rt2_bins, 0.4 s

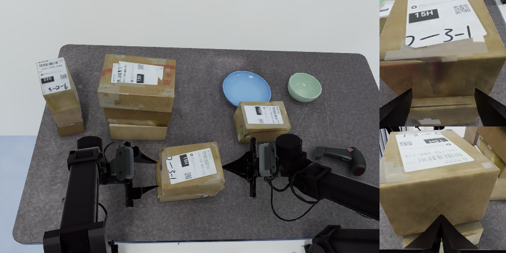R 225 -29 153, 19 91 -38, 98 -17 10, 0. L 214 177 145, 15 -87 -47, -98 -5 -21, 64. Camera -116 189 911, 53 -14 -84, -8 -99 11

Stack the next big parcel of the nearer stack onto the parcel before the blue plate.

0 125 137 128 128 128 128 255 127 119 129 121 127 126 73
